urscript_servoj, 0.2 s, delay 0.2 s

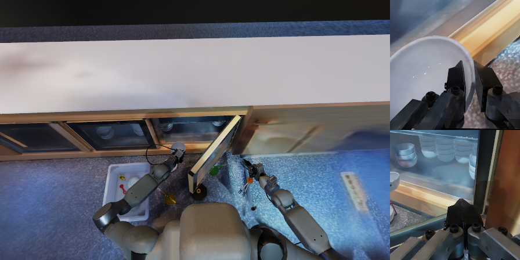R joints -123 28 60 125 54 -1 -7, 424 -284 439, 84 41 -35, 45 -89 2, 0. L joints 35 -45 27 -94 -41 22 -5, 577 90 256, 69 -44 -57, -62 -76 -17, 11. Camera 37 43 1508, 50 -3 -87, -5 -100 1
servoj([-2.1409, 0.4848, 1.0436, 2.1820, 0.9462, -0.0118, -0.1188]) # right
rq_move(255) # right
servoj([0.6125, -0.7813, 0.4751, -1.6330, -0.7115, 0.3785, -0.0847]) # left
rq_move(228) # left

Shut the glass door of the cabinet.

servoj([-1.6556, 0.4417, 0.3213, 2.0565, 0.7919, 0.0732, 0.0754]) # right
servoj([0.7514, -0.5339, 0.4307, -1.7812, -0.7618, 0.2418, -0.0733]) # left
rq_move(255) # left
